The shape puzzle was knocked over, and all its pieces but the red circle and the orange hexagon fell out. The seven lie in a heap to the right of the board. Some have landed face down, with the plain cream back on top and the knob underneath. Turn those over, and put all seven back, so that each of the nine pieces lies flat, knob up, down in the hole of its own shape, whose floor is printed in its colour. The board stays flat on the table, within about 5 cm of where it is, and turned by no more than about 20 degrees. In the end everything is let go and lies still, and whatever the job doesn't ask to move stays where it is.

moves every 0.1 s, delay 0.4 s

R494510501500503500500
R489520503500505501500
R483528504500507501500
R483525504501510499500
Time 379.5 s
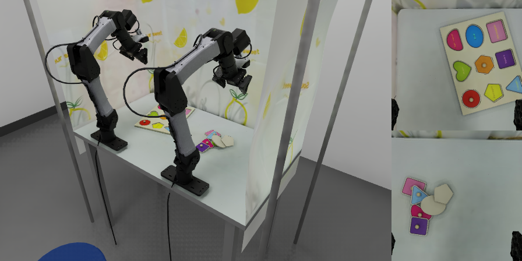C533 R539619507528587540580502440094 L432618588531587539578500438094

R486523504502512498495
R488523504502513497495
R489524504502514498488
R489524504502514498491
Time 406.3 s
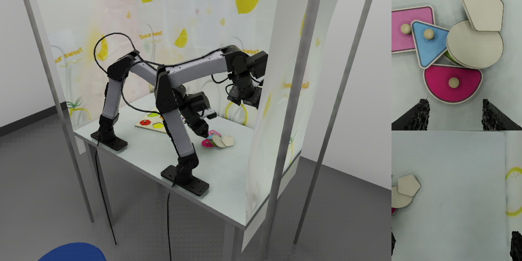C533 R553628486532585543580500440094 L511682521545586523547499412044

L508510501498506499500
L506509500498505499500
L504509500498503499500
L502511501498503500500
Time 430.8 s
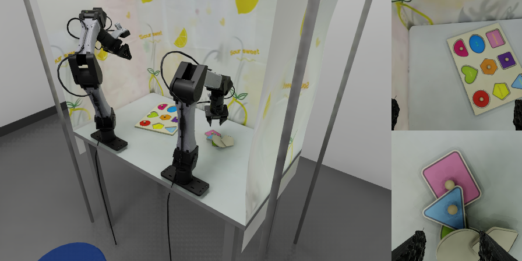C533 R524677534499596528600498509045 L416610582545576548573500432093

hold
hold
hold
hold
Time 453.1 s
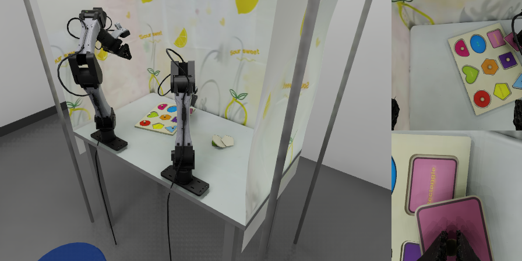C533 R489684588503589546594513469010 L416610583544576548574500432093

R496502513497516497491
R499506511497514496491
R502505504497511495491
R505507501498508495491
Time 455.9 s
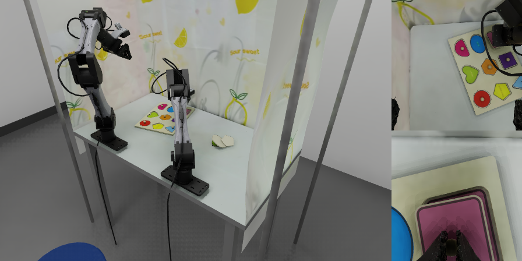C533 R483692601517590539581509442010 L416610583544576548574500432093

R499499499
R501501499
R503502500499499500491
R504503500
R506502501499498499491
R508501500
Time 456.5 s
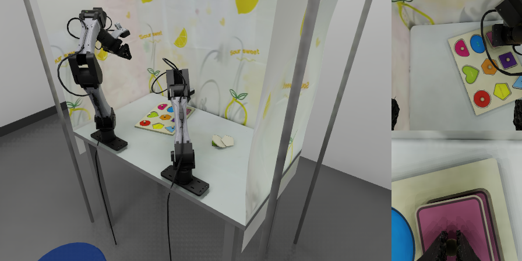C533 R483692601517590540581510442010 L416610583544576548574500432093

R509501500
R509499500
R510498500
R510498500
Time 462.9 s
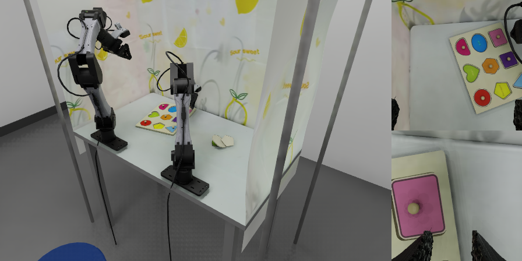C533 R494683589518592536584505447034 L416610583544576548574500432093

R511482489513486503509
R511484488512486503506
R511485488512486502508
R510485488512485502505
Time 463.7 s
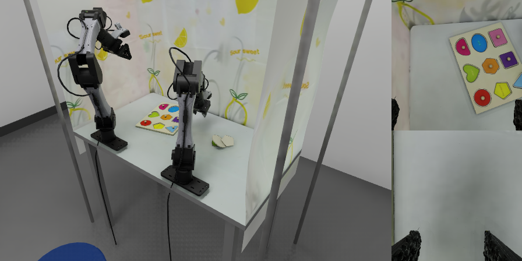C533 R508683569510590542591509459054 L416610583544576548574500432093

R510487485512484501508
R509487486512484501505
R509487485511484501509
R509487484511484501506
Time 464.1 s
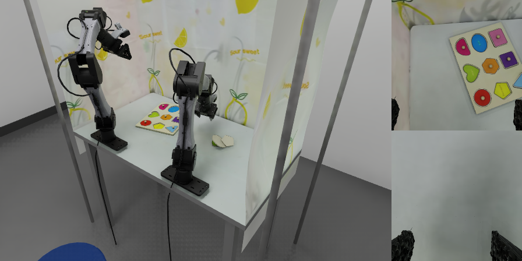C533 R514683560506589545594511466065 L416610583544576548574500432093

R509487484511484501509
R508489482511483501506
R507490481511483501505
R507491480510483501500
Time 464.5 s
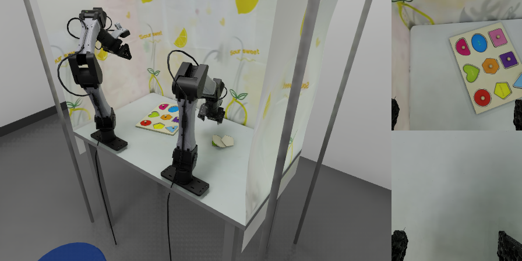C533 R521683551502587548596513473075 L416610583544576548574500432093

R506491479510483501500
R504492478509482502500
R503493476509482502500
R502493475508482503500
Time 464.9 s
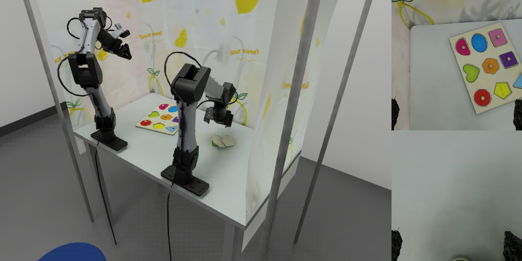C533 R528682543498585552597514481083 L416610583544576548574500432093

R501493475508482503500
R500493475509483503500
R495492487509485503500
R496491490509486502500
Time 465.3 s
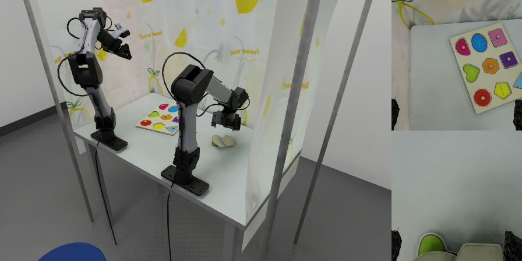C533 R535681534494583555599514489084 L416610583544576548574500432093

R497491493509486502500
R499491492508487503500
R500491497508490503500
R498492500508491503500
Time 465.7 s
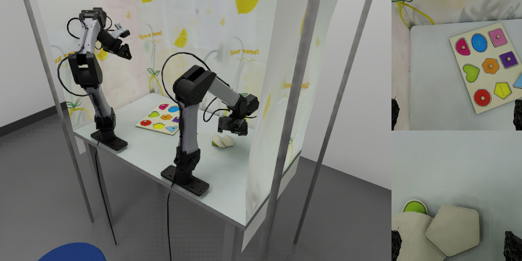C533 R540682525490583556599514497084 L416610583544576548574500432093

R496493501508491504500
R498493500508492504500
R499492500508493504500
R498492501508493504500
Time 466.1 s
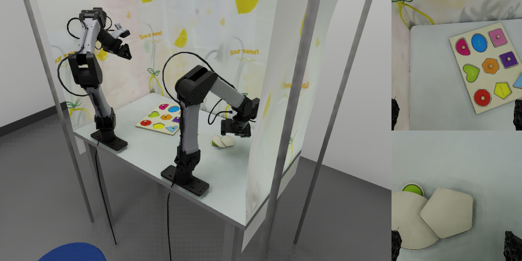C533 R542681520487582556599513504084 L416610583544576548574500432093

R498492501508493504500
R498492502508494504500
R496492504508495504500
R494492507507495504500
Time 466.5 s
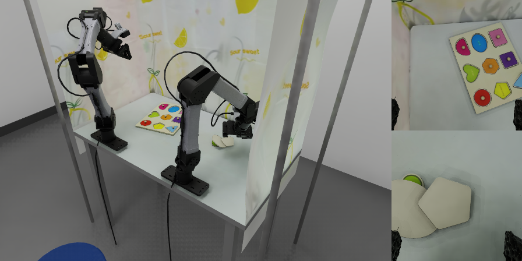C533 R543682517484582556599513508084 L416610583544576548574500432093

R494492509507496504500
R495492509507496504500
R495492509507496504500
R495493508507497503500
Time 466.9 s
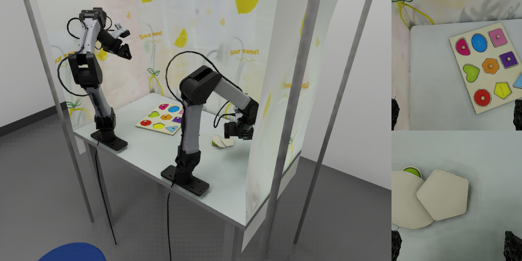C533 R544682515483581556599513510084 L416610583544576548574500432093

R495494506506498503500
R496496504504499502500
R498498502
hold
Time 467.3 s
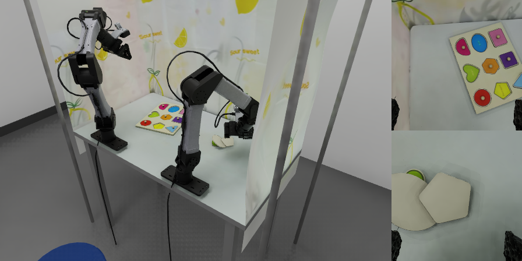C533 R544681516481580557598514513084 L416610583544576548574500432093

hold
hold
hold
R497501500497508502500
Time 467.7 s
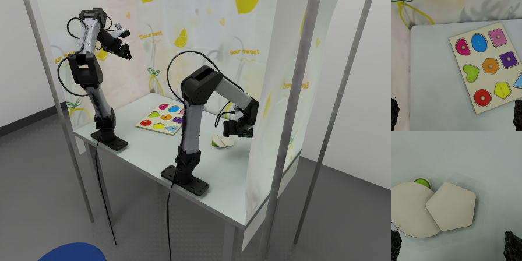C533 R543679518478577560598516515084 L416610583544576548574500432093

R494500501494515503500
R491500502492521504500
R491498503491524503500
R494498505491525502500
R497499504491527502500
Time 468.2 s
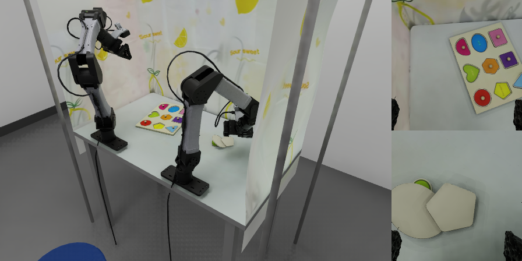C533 R542680518478577560598518512084 L416610583544576548574500432093

R497501503490528502506
R497500502490529502506
R498499503490529501506
R499499502490529501500
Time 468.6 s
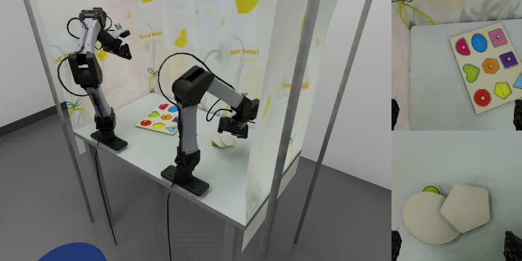C533 R538679518483580558596526492084 L416610583544576548574500432093

R500500502491530501500
R500500501491530501500
R500500500491529500500
R501499500492528499500
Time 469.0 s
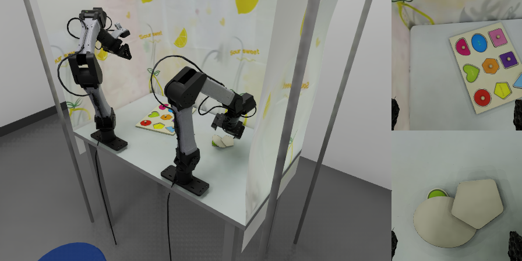C533 R534678520490585552590530468091 L416610583544576548574500432093

R503498499493524498500
R503497499493523498500
R502496498493523498500
R502494500494521497500
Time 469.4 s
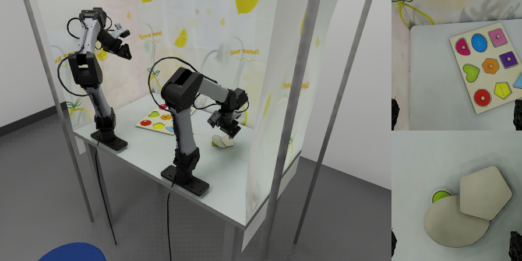C533 R530679521496589545578531445092 L416610583544576548574500432093

R506492500497516496500
R510491501499511494500
R511491501500507493500
R511490502501505493500
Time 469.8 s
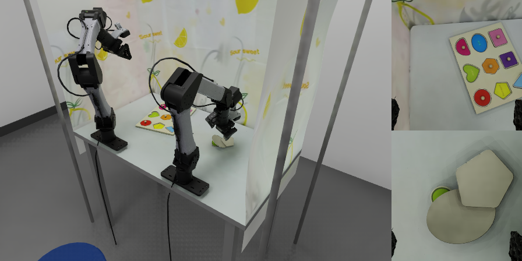C533 R528680521500593538565529430092 L416610583544576548574500432093

R510490503501504493500
R510490503501503492500
R509491503501502493500
R506493503501501495500
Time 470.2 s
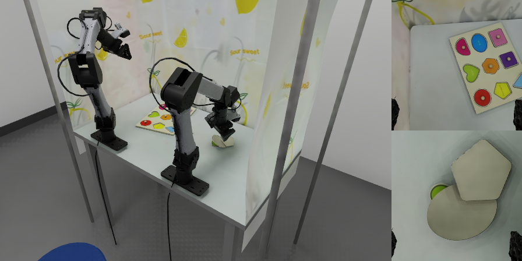C533 R527680521501594535558528424092 L416610583544576548574500432093

R505496503501501497500
R503499502
R501499502
R501499502
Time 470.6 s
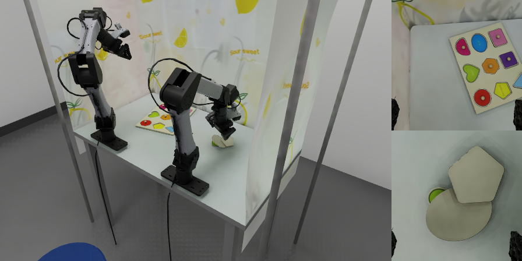C533 R529679521505594535557526422092 L416610583544576548574500432093

R501499503
R501499502
R500499502
hold
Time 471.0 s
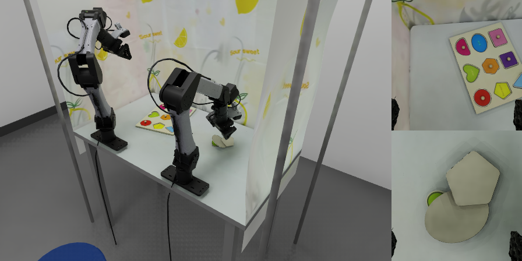C533 R529678521507594535557525422092 L416610583544576548574500432093

hold
hold
hold
R500506502499499500500
R500512503498498500500
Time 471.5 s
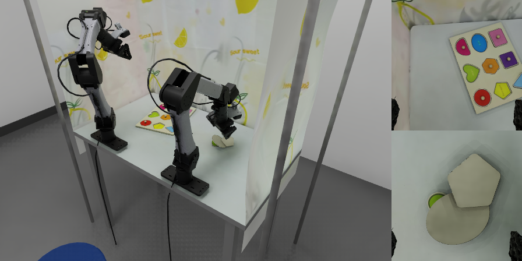C533 R530678521508593535557525422092 L416610583544576548574500432093

R500517504496498500500
R500523503494498500500
R500527501492498501500
R501527501492498500500
R501525499494499500500
R500523498495500500500
R499521496496500500500
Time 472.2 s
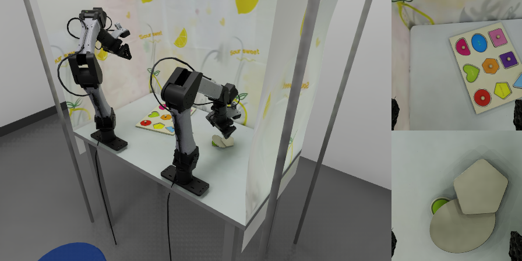C533 R530680524508593535559524423092 L416610583544576548574500432093

R496523493495500501500
R494525490495500502500
R493526489494501503500
R493526489494501503500
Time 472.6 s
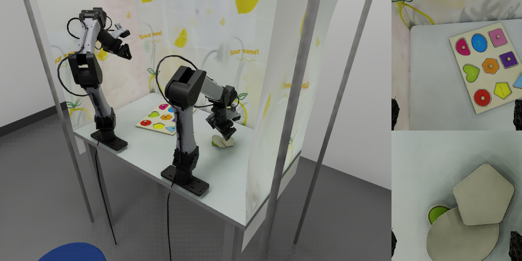C533 R530683526509594534561522424092 L416610583544576548574500432093

R493526490494501503500
R493526489494501503500
R494525488494501503500
R494522488494501503500
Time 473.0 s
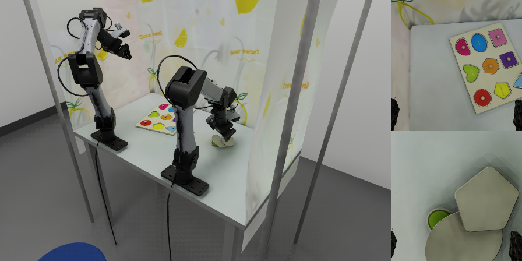C533 R530685527509593534561522424092 L416610583544576548574500432093

R494520488494501502500
R494519488494501502500
R494519488494501503500
R495518487494501503500
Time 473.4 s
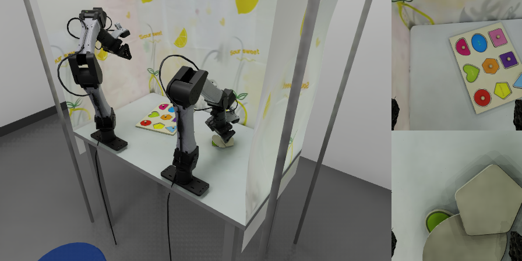C533 R530688527509593534561522424092 L416610583544576548574500432093

R495518487494501503500
R495516488495501503500
R498509493497501502500
R500503497
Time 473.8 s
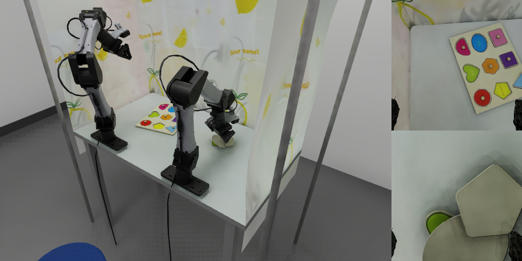C533 R529688527509593534561522424092 L416610583544576548574500432093

hold
hold
hold
R500500500500500500460
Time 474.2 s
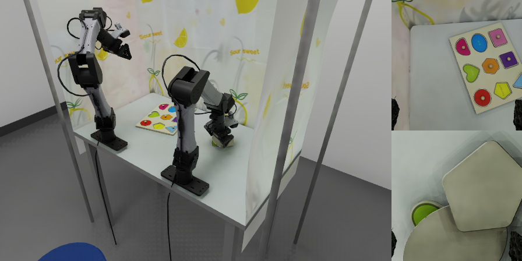C533 R528692524507595530561520423092 L416610583544576548574500432093

R500500500500500500460
R500500500500500500460
R498504496498500501460
R497506494497500502460
R492516489494500505466
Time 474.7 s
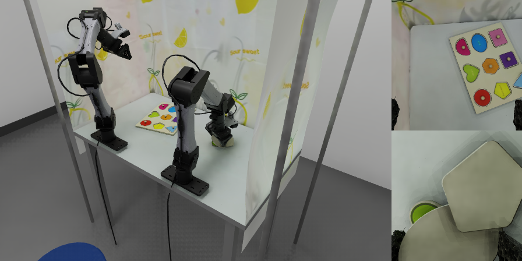C533 R528692525508595531561520423064 L416610583544576548574500432093

R488522486492499507473
R487522486492499507473
R487522486492499507473
R482520481492499507490 L509507501500498493500
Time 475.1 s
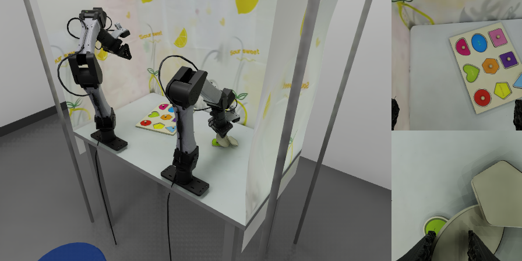C533 R531687528514592536561521424028 L416610583544576548574500432093

R478519475492499507490 L518513501499496487500
R472516468492500507490 L527518501498494481500
R466515462492500508475 L532512504500494478500
R466506465490499510478 L534508508501493475500
R467498468489499513482 L534507510500493474500
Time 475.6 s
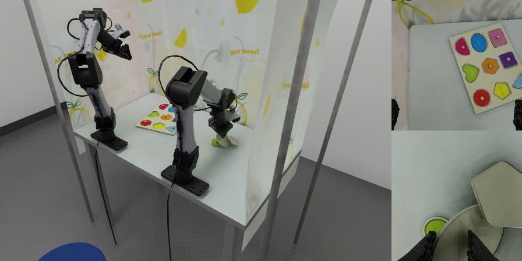C533 R531686528514592536561521424026 L417612582545576547574497433093

R467492478492500519486 L534506511499494474493
R468485487497502523500 L534505511498495473493
R472476503505505525500 L534504510497497473487
R477470516511507525500 L535504509496498473491
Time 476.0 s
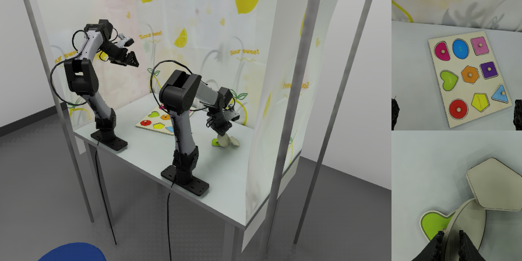C533 R531682524521590539561519423009 L425621581556570545576479438093

R480468528515509524497 L535502508495499474487
R481470534517509524497 L535501507494500474491
R480473536516509525497 L535500507493501475487
R481473539516509526497 L535501507492502475491
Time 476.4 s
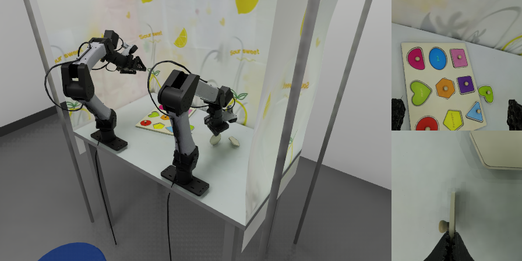C533 R524681521506594535555527420004 L434629582568560543572458445081

R484469543518509525497 L535501506491504475487
R485466546519508524497 L535503506490505476492
R486465546519508524497 L535504506489506477488
R485464548519507525497 L535502504489507478491
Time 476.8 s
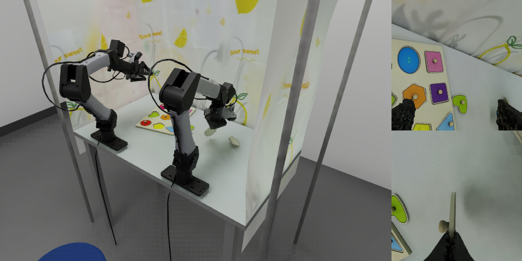C533 R519676528490589545538545419004 L444636582579549537561437452065

R484463548518505525497 L534501504488509479487
R483462548518504526497 L534501503488510480491
R483460548518503526497 L534502502487511481491
R482459547518503526497 L533503500487511482495
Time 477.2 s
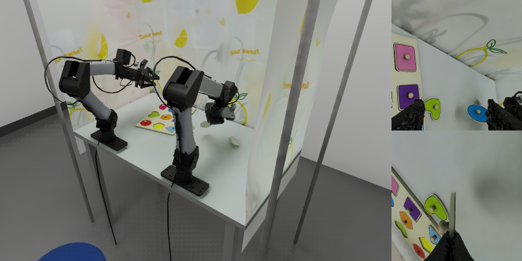C533 R516672537477579556516560422004 L454643583589538527546419463050

R481459547517502526497 L533503499487512483500
R481458546517501527497 L532502498487513484500
R479459545517500527497 L532501495486514485500
R478460543517500527497 L532500493486515487500
